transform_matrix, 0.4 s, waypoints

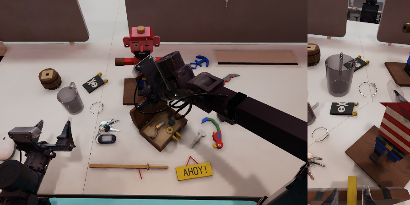R 355 17 174, 48 53 -70, 74 -67 0, 24. L 247 295 147, 100 -7 -6, -6 -99 16, 88. Camera -21 -14 690, 54 2 -84, 2 -100 -1
right matrix: 0.473 0.741 0.477 0.355 0.521 -0.672 0.526 0.017 0.710 0.000 -0.704 0.174; gripper: 0.024
left matrix: 0.068 -0.059 0.996 0.247 0.153 -0.986 -0.069 0.295 0.986 0.157 -0.058 0.147; gripper: 0.088

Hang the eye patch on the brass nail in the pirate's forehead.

right matrix: 0.474 0.742 0.473 0.353 0.525 -0.670 0.525 0.015 0.706 0.000 -0.708 0.173; gripper: 0.026
